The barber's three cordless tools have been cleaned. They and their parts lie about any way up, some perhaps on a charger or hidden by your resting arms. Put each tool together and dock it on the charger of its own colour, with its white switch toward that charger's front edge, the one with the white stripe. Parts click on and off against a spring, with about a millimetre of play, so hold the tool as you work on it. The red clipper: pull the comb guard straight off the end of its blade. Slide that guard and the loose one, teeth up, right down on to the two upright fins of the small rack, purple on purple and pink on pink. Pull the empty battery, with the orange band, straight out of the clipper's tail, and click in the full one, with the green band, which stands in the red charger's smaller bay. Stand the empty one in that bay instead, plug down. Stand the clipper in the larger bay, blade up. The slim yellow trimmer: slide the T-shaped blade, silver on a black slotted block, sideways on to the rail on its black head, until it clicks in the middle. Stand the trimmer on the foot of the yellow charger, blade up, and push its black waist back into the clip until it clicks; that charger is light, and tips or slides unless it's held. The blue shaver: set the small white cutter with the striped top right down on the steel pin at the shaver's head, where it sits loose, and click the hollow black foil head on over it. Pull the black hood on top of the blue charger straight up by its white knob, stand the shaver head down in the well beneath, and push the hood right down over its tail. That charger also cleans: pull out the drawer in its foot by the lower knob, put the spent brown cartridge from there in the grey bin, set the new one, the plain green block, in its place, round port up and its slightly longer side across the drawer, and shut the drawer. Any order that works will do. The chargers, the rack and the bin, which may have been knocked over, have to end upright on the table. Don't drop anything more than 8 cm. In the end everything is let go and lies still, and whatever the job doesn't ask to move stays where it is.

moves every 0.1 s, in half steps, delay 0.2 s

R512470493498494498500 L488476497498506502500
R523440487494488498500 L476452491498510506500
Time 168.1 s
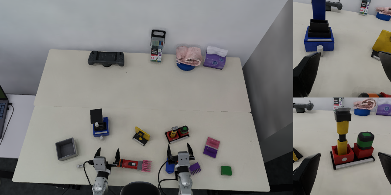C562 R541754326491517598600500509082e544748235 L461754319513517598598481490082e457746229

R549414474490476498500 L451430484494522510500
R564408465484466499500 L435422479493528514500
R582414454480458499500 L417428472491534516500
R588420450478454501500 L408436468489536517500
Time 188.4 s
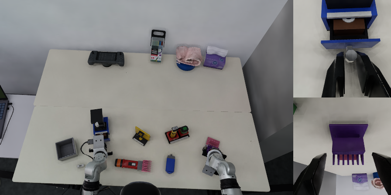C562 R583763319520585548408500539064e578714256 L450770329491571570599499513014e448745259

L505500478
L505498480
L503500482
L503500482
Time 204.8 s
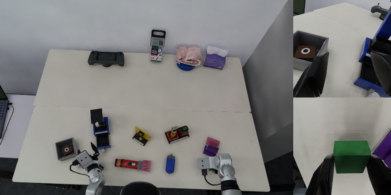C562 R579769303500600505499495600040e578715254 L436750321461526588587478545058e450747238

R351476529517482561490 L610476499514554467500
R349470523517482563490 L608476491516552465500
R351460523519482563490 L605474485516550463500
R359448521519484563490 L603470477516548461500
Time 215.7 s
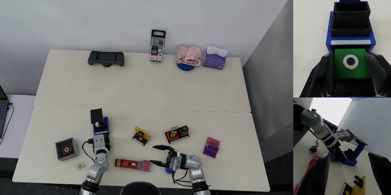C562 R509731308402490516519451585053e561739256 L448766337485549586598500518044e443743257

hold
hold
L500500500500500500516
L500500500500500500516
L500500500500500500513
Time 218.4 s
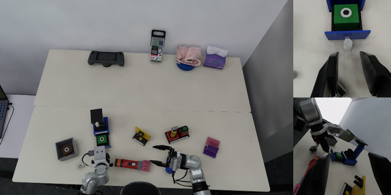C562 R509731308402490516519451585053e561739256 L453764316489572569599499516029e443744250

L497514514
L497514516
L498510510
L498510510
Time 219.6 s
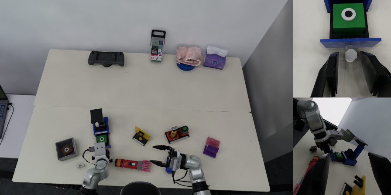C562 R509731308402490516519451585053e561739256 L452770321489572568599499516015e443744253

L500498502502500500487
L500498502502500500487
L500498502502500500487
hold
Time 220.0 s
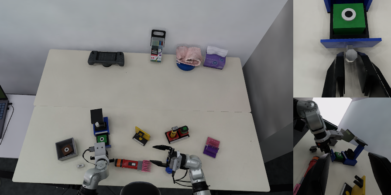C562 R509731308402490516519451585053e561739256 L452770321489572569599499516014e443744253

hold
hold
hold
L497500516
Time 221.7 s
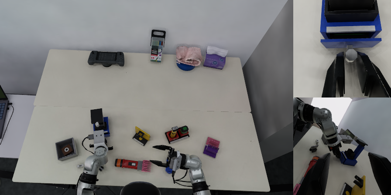C562 R509731308402490516519451585053e561739256 L449770336489571569599499516014e443740265

L496502510
L498502504
hold
hold
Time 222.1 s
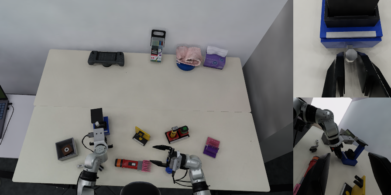C562 R509731308402490516519451585053e561739256 L449770338489571569599499516014e443739266

L498500500498500500515
L500500500498500500515
L500500500498500500512
hold
hold
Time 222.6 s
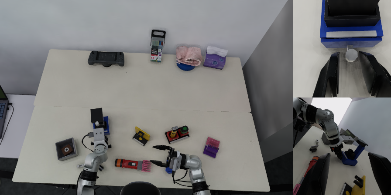C562 R509731308402490516519451585053e561739256 L449770338489572569599499516027e443739267

hold
hold
R521502513492512506500 L503488488
R541504524487524511500 L505478478502500500500
R554506541479540517500 L509472472
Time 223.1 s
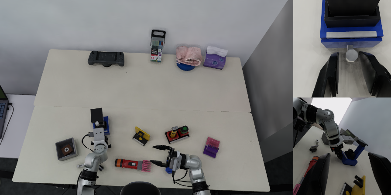C562 R510732308402490517520451585053e561739255 L449770338489572569599500516027e443739266

R554506549477548519500 L507474472
R551510552475552521500 L505484482
R546512550475550519500 L502494490
R546522550475552517491 L500502494
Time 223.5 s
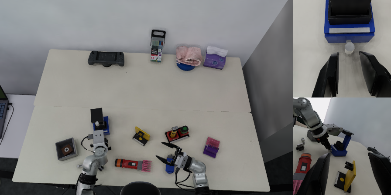C562 R518734315410486541543465583053e562740251 L450765334489571570599499516027e443740265

R546530548475552513491 L500504496
R548538544474552509488 L500506496
R550542542474552507492 L500506496
R552548544472552507495 L500504496
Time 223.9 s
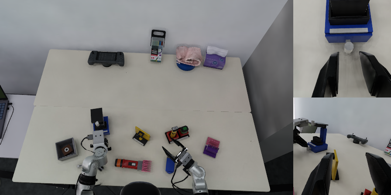C562 R527738323430485570571484568044e560742246 L450765334489571570599499516027e443740264

R552552544472552505500
R542548542476544503500
R532542540482534501500
R517526527490520498500
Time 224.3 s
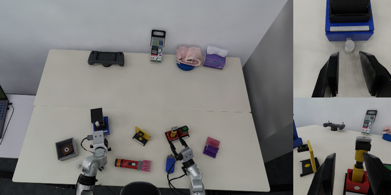C562 R536746331456496590590498544037e558744244 L449765333489571569599499516027e443741264

R507518512494508498500
R498506500
R496502500
R496500500
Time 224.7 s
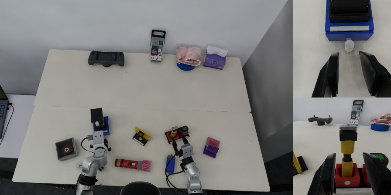C562 R540751335467501594594502533037e556745246 L450765333489571569599499516027e443741264

R496500500
R496500500
hold
hold
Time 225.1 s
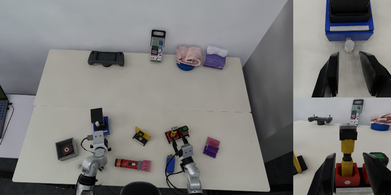C562 R540751335467502594594501533037e556745246 L450765333489571569599499516027e443741264

hold
R493496512500502498500
R489494523
R491496518
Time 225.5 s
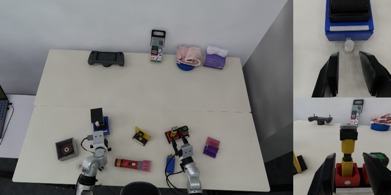C562 R540751336467502594594501533037e555745246 L450765333489571569599499516027e443741264

R493506516
R495508516
R493504518
R497506512
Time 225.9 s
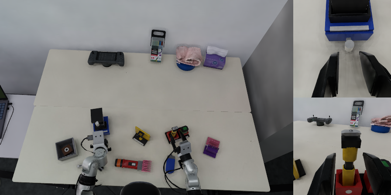C562 R538750339468501595595500532037e555745249 L450765333489571569599499516027e443741264

R497504512
R495504512
R495502514
R495502512
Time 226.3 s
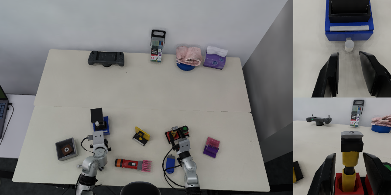C562 R537750342468502595595500532037e554745252 L450765333489571569599499516027e443741264

R496502508
R498502504
R500500502502500500463
R500498500502500500463
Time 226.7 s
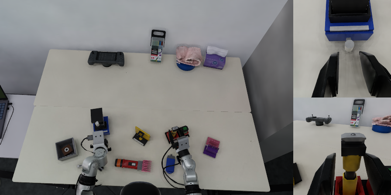C562 R536750343468502595595501532037e553745254 L450765333489571569599499516027e443741264

R498498500502500500478
R498498500500500500479
R498498500500500500479
R498498500500500500479
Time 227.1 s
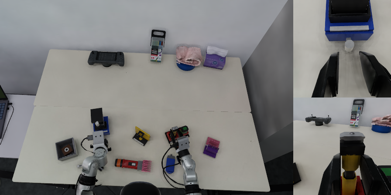C562 R536751344468502595595500532022e553745254 L450765333489571569599499516027e443741264

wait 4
R500482500 L501488474500510500500
R498466500 L499474446500520500500
R498454500 L496464416500536500506
R502452500 L493458404502548498506
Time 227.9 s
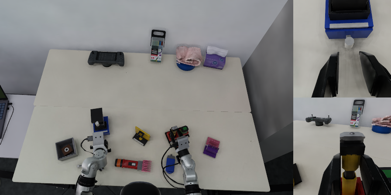C562 R536749344468502595595499532022e553744254 L450765330491572569599499513027e441740261

R504454500 L496466408502552498517
R504452500 L498470422502552498515
R504468500 L495476436506548498520
R504482502 L491484442506546500514
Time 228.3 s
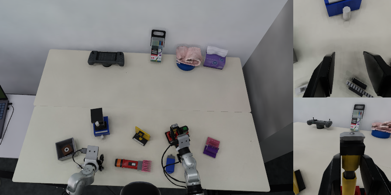C562 R535741344467503595595499533022e556743254 L448761313511574567599499486043e430734246

R506494502 L492492450508548500507
R506496502 L492498454508550500500
R506496502 L495508470508544502500
R506496502 L499518484506536504500
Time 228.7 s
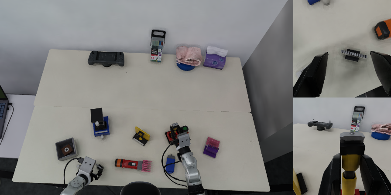C562 R535739343467503594595499533022e556743255 L447761299534573559589495454060e424722231

R504496502 L498514494504520504500
L494512494500508504500
L492504496
L490506496
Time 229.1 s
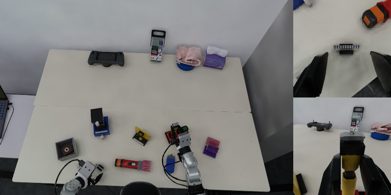C562 R536738344468502595595500532022e556743255 L448762297543571556581498441060e424719228

L490504496
L490504496
L492502498
L494500500
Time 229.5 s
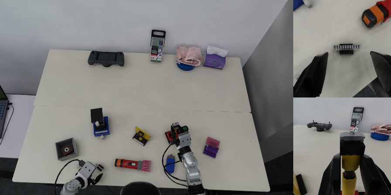C562 R536738344468502595595500532022e556743255 L448763297543571556580498440060e424719228

L496500500
hold
hold
hold
